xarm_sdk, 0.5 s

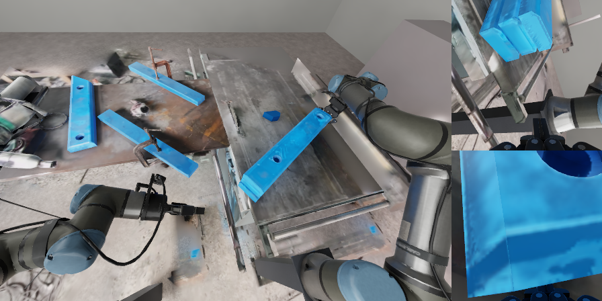R 676 -721 38, -12 45 -88, 91 40 8, 0. L 270 16 153, -15 -91 -38, -33 -31 89, 0. Camera 149 9 705, 52 -18 -84, -19 -98 9
right.set_servo_cartesian([676.1, -721.4, 38.2, 174.8, -27.4, 116.0])
right.set_gripper_position(5)
left.set_servo_cartesian([269.7, 16.0, 152.7, 112.8, -14.6, -15.6])
left.set_gripper_position(0)

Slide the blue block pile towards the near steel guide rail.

right.set_servo_cartesian([670.6, -716.4, 36.8, 175.0, -27.8, 116.0])
right.set_gripper_position(4)
left.set_servo_cartesian([269.4, 13.6, 150.7, 112.3, -14.6, -16.0])
